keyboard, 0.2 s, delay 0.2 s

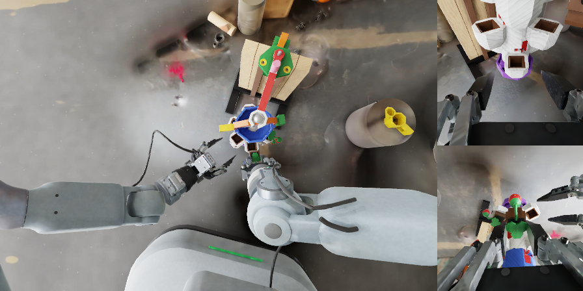R 65 707 16, -4 94 35, -100 0 -9, 28. L -12 786 46, 69 50 52, 60 1 -80, 66. Camera 967, -5 100 7, 100 5 0

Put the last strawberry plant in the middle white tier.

R> x28 L> d6 f4 w4
